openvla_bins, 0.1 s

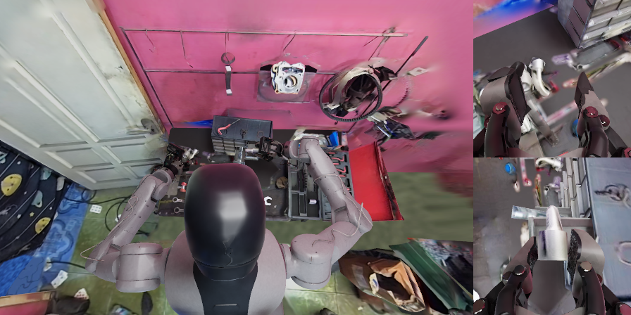R 93 -31 1178, -83 1 55, 16 -95 25, 34. L -239 -3 1246, 43 -52 74, 88 44 -20, 50. Camera 1283, 0 -41 -91

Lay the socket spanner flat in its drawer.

128 128 128 127 128 128 0 128 128 128 128 128 128 106
